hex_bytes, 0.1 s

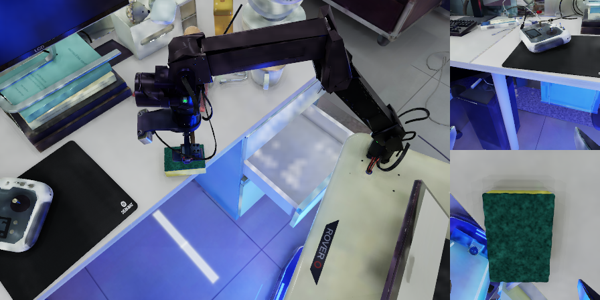R -87 633 412, -9 100 -1, -11 0 99, 87. L -98 603 16, -90 19 40, 42 8 90, 87. Camera 724, 0 85 53, 100 0 0

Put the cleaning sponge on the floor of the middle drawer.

7FC8048AB7FE7E5800000800800800800800800000
